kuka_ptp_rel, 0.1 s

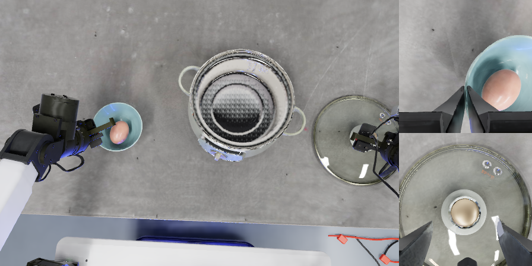R joints -17 86 61 -37 -1 0, 343 -409 101, 40 -12 -91, -30 -96 0, 66. L joints -10 87 62 -46 1 -34, 323 247 94, 28 -7 -96, 39 -90 18, 3. Camera 197 -1 826, 19 0 -98, 5 -100 1

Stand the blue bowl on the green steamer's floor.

R: GRIP(66.2)
L: PTP_REL {A1 0.02, A2 -0.39, A3 1.53, A4 -1.82, A5 0.01, A6 0.01}
L: GRIP(0.0)
